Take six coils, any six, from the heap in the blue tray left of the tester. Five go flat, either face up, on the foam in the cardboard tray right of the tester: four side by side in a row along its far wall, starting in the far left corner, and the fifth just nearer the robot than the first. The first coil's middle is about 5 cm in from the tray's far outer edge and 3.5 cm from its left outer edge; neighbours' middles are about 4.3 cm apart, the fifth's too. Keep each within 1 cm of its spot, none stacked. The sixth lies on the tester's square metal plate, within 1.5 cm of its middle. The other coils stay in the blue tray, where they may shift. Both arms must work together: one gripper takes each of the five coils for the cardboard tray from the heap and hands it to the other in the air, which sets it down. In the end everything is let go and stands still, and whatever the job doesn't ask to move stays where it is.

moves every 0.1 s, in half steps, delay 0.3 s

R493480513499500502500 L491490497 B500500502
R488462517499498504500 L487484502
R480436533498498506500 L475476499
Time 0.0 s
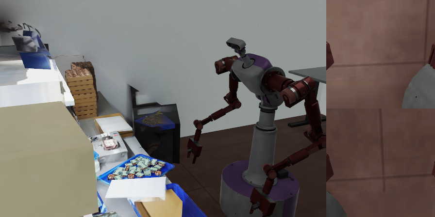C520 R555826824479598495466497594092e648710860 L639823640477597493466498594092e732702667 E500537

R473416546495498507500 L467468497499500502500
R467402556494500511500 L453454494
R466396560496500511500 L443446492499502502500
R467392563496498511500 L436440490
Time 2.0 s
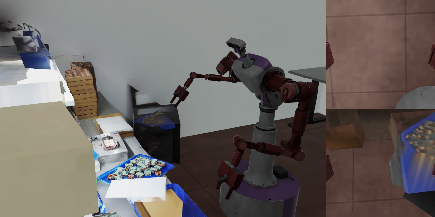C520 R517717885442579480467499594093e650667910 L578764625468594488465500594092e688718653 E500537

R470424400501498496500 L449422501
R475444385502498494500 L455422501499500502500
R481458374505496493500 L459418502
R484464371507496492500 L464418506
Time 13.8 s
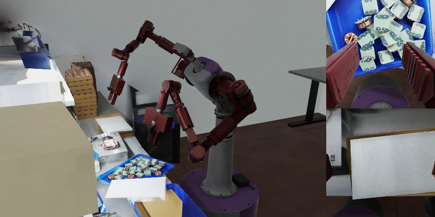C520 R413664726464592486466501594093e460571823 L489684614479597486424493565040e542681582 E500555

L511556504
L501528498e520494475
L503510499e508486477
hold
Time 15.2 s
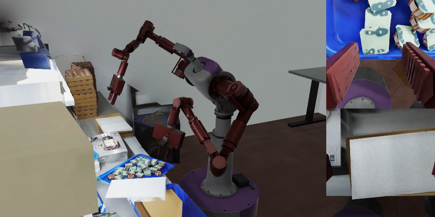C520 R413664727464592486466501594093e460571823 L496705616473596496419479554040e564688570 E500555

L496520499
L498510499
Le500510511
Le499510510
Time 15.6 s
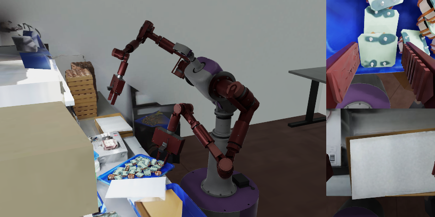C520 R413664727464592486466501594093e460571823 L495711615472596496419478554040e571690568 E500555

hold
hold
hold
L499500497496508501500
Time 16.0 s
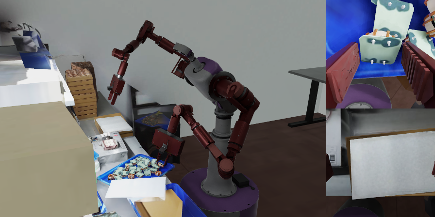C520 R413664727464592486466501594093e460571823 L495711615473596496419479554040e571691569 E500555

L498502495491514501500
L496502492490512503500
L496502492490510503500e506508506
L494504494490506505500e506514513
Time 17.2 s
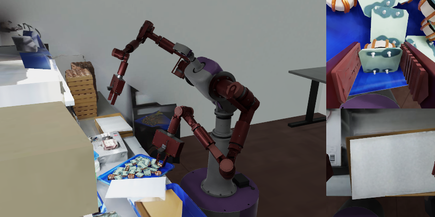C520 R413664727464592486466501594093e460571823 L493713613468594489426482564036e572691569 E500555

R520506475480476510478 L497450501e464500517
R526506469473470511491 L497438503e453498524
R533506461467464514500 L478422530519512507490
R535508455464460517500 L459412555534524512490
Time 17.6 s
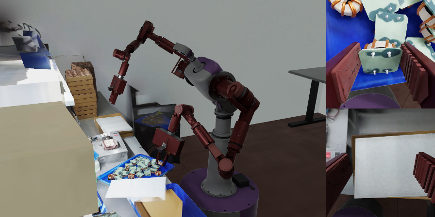C520 R416665723463589474456507589052e461573829 L494707612469594488425483564036e569690570 E500555

R538508454462458516500 L446432574546530514490
R537508456462458516500 L440454583551532516490
R539510457462458516500 L439466587556534516490
R539510457460458516500 L439468587556536516490e501540556
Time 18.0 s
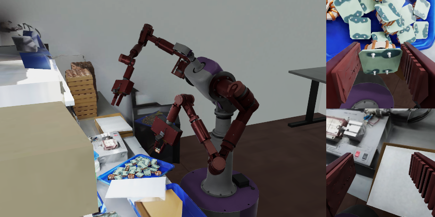C520 R423666714466574442430521568049e461583843 L487691622461591514437463569036e562691575 E500555

R538512459461460514500 L441470587554534515490e492540565
R538514459462460512500 L442468590554534515490
R537514456460458511500 L441468587556534516490
R540514453457454512500e515758505 L444468586556536516490
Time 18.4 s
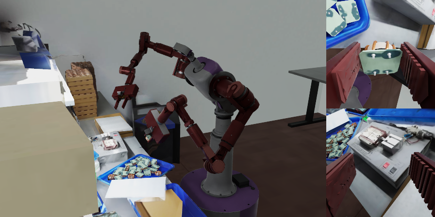C520 R431667704481550416409523534049e459604853 L473684641461572558462430561036e560697584 E500555

R542516454452450517500e527756478 L443466588557536514490
R544516454449450518500e533730448 L444464586555534513490
R542514455451454512500e531692431 L445466582550534514490
R537510462459460509500e523640419 L449468577548532513490
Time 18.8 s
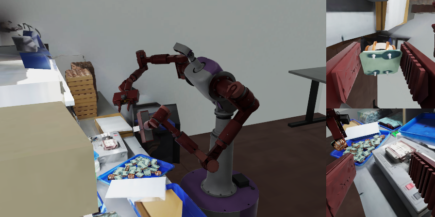C520 R439668695503529404401516502049e459640854 L461678659475537590485407534035e554700598 E500555

R527506472475472506500 L463474557537524509490
R521502478483480507500 L475480540524516504490
R512500490490490503500 L487490519510508502490
R503502497 L496496505
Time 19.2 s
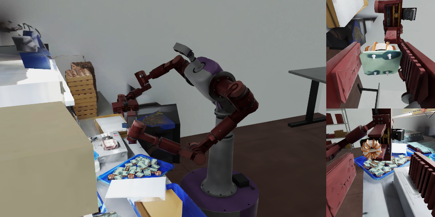C520 R447671687530504405405504470049e463669843 L451672675495503600499400503035e542696610 E500555

hold
hold
hold
R507500488
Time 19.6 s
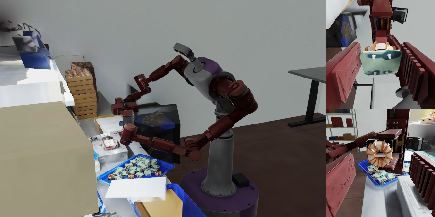C520 R447670685533500406406500467049e463673837 L449671677498498600500400498035e537694613 E500555

R514502473
R516502472
R514500473
R509500474
R509500474
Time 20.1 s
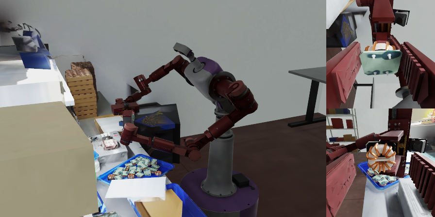C520 R449670682533499406406501467049e463674835 L449671677498498600500400498035e537694613 E500555

R505500485500500500477
R503500497500500500477
R500502500500500500491
R500502500500500500493
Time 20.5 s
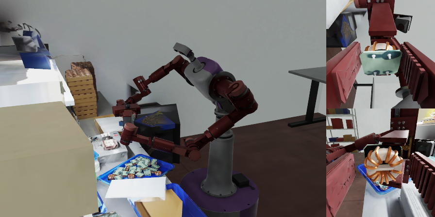C520 R451670677533499406406501466035e462675832 L449671677498498600500400498035e537694613 E500555

R500500500500500500493
R500500500500500500493
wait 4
L500500500502500501514
L500500500502500501508
hold
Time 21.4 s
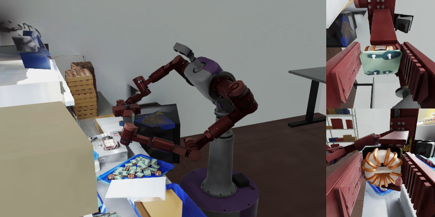C520 R451670677533499406406501467033e462675831 L449671677498498600500400498035e537694613 E500555

hold
hold
hold
hold
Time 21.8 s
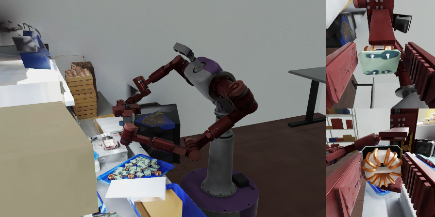C520 R451670677533499406406501467033e462675832 L449670676498498600500400498043e537693612 E500555

R495500515 L501502479
R489500530 L500502458
R476506544515500505490 L518510432483510513500
R461512556528500510490 L535520408468522525500
R453514547541498517490 L545524406458530529500
R450518537551498523490 L550526408452532532500
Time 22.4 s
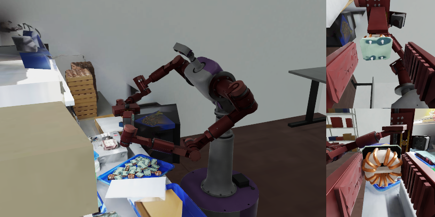C520 R449673682534504406406502466033e460669835 L451671669502501600504400501043e536690608 E500555

R448516532554498526490 L552524408452534534500
R448514532553498525490 L552526408451534536500
R449512531553496525490 L551526410451534536500
R449514531555496524490 L552528408449534535500
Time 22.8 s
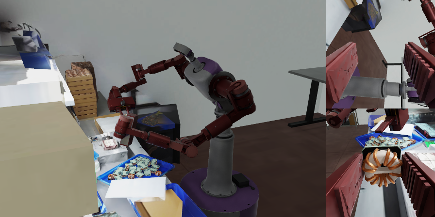C520 R439675692532540414406501466033e453649838 L462677649521536591531410529043e530680595 E500555

R451514529553498523490 L551526410452534534500e523472436
R451512529553498523490 L552528406452534534500e535476425
R451514529553496523490 L551528404452534534500
R451514529553496523490 L551528405449534535500
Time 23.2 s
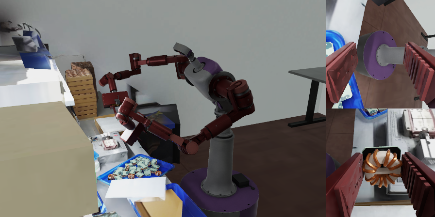C520 R429680699524575439407500464033e446628828 L473683631526572564563437545043e532673585 E500555

R453516530554498521490 L550528407449534535500e563486423
R454516528554498521490 L551528410452532534500e579482414
R463536521545496518490 L547546415458528530500
R473558516533498514490 L541566427463524525500
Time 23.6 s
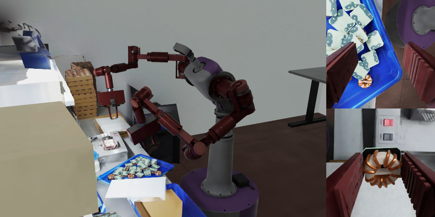C520 R418684706511596474408500462033e443615810 L483689611515595527588474541043e542671571 E500555

R488556509517500506490 L522566461480512514500
R497542501 L508556490495502502500e541506481
R500522500e501500498 L503530499e519496488
R499506502e502494501 L503508499
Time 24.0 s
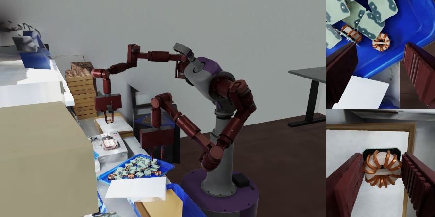C520 R412694709500600500408500460033e444610795 L492701596499600500595501530043e557671559 E500555

hold
hold
hold
hold
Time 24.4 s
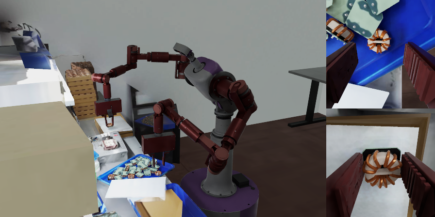C520 R412697710501600501408501460033e443612793 L492704597500600500596500529043e561672558 E500555

R501508492 L499508497500490500500
R500516483 L498514493500478500500
R501524485 L499530496500480500500
R502530490500502500490 L501546498500484500500
R499524496 L501544498500492500500
R501516498 L501536498
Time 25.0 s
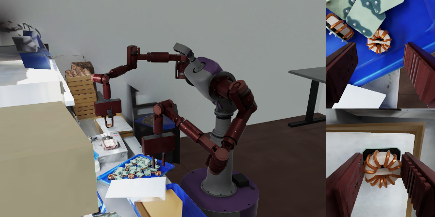C520 R412699707501600500408501461033e444613791 L491707596499600500592500540043e562673558 E500555

R500512500 L500526500
R500512500 L502522501
R500506500 L502512501
hold
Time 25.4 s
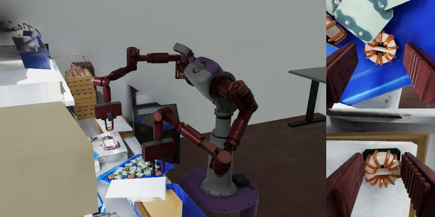C520 R412702705501600499408501461033e443615790 L491714596499600501590500543043e565676558 E500555

hold
hold
R500500500500500500516 L500500500500500500482
R499500502500500500516 L500500500500500500482
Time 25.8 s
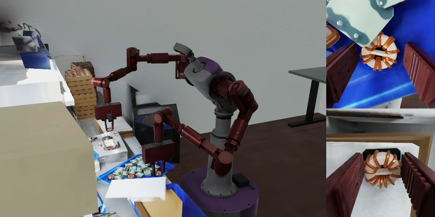C520 R412703705501600499408501461033e443615790 L492716596499600501590500543043e566677559 E500555

R499500502500500500507 L500500500500500500493
L500500500500500500494
L499500502502500501494
L499500502500500500504
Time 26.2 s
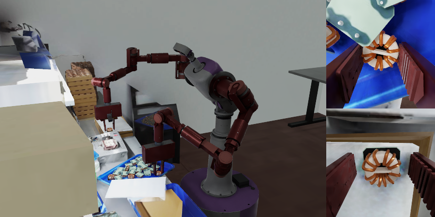C520 R412703705501600499408501461048e443615790 L492716596499600501590500543032e566676559 E500555

R500486500 L500484500
R500474500 L498466499
R500454500 L497446501502498501500
R500440500 L496432505504498499500
R514426490483500494500 L481420536519484490500
R528422482466502488500 L467414567534472483500
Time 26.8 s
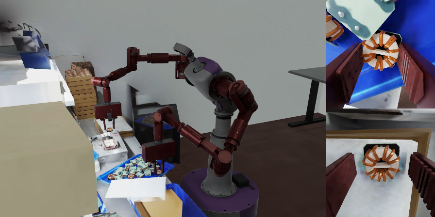C520 R412700706501600500408501461048e443613792 L492711594500600500589500545032e563675559 E500555

R535442481457502484500 L458434587544468480500
R537466480451502482500 L452456597549462477500e446490531
R539480480452502480500 L453466600552460474500e462498529
R541484481452502480500 L453466596551460476500
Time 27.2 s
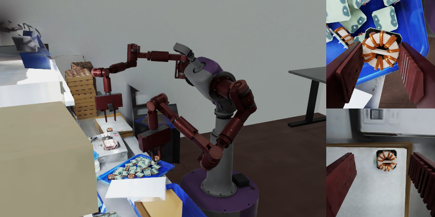C520 R417684702508598479408499461048e443612802 L486694606509597523579479558032e552671563 E500555

R542484477450502480500 L452466597551460476500
R542486479451504478500 L454466598552460474500
R542486479451504478500 L454468598552460474500
R542486479450502480500 L452468597551460476500
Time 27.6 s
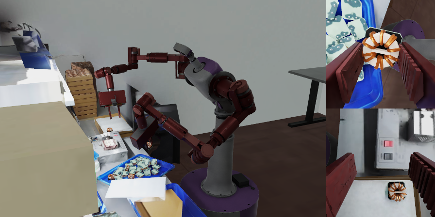C520 R426680697521581446407499463048e444623822 L476687627512579560552443564032e545673570 E500555

R542486479450502480500 L453468596551460476500
R544486480451502478500 L453468596552460474500e524572564
R541486481452502479500 L455470594550462473500e531576573
R542488479452502479500e540596519 L454468596552460474500
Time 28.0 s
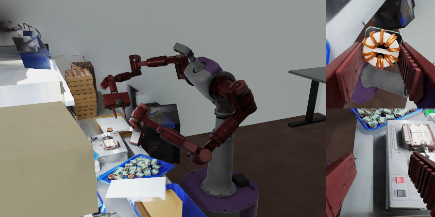C520 R435676692530552420407498464048e449640835 L466680647501549587521414547032e546684580 E500555

R538490482458502481500e538590505 L457470589549462477500
R533490484464502483500 L459474583544464478500
R523492489474502489500 L470482559532474482500
R518496492481500489500 L480488544523482489500
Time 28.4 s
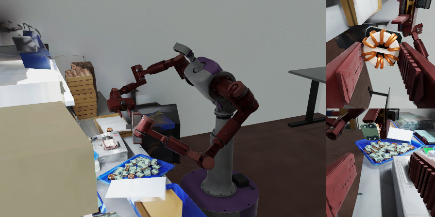C520 R444672687534513407406499466048e457661839 L454672669476511596491401510032e554699595 E500555

R510498495491500495500 L490494522512492496500
R505500498e508518496 L498496506
Re505512498
hold
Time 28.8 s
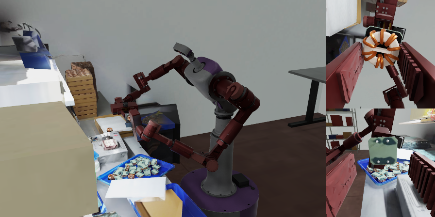C520 R448671685534500406406501466048e462670838 L451670677466500594484401494032e559706604 E500555

hold
hold
hold
hold
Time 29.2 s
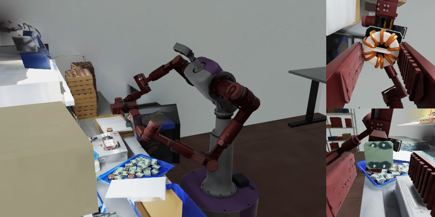C520 R446670685533500406406500467048e462672838 L451670677466500594484401494032e560706605 E500555

R505502491503508503500
R512502483505516508500
R516504478505514508500
R513504475502510505500
R510502474501506503500
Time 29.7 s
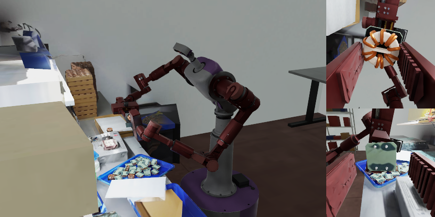C520 R448670683528502404404498472048e463672839 L451670677466500594484401494032e560706605 E500555

R510502474
R506500483500500500479
R501498496500500500479
R500500500500500500492
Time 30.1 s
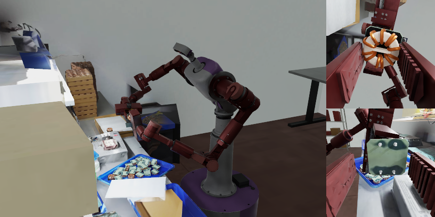C520 R451671678523505403403497477048e463671839 L451670677466500594484401494032e560706605 E500555

R500502500500500500492
R500500500500500500492
hold
hold
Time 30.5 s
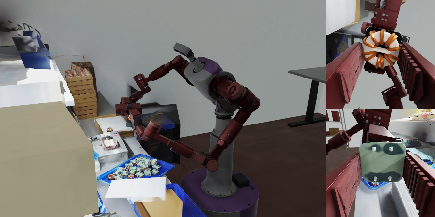C520 R450671677522505403403497478036e462672837 L451670677466500594484402494032e560706605 E500555

hold
hold
L500500500500500500517
L500500500500500500517
L500500500501500498507
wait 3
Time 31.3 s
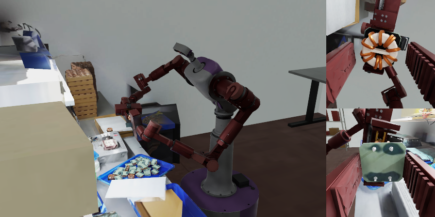C520 R450671677522505403403497478036e462671838 L451670677466500594484402494048e560706605 E500555

R496500516 L507500481
R494498530 L514500462
R476502549513498505490 L529510436482508504500
R464508564525498507490 L541518415466518507500
R449508558539498514490 L543522405452524510500
R442514549551498518490 L545526406443528511500
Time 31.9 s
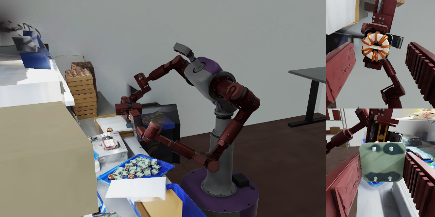C520 R450673683525509403403498475036e461666841 L454672670469504595484401499048e559703599 E500555

R439512544554496522490 L545526406441530511500
R441510545555496520490 L545524406443530511500e463430438
R442510543555496520490 L545524406442528513500e470436449
R442512543555494520490 L544524407440528512500
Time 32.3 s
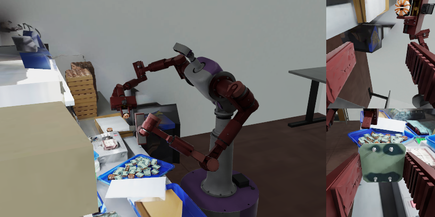C520 R438675695523543413404496473036e454644844 L464676651487538591496408538048e554692583 E500555

R442510543553494519490 L545524406441530511500
R442510543553496519490 L545526405443530511500
R445512542555496520490 L545526405443530511500
R447512542553496517490e486426410 L544526407443528511500
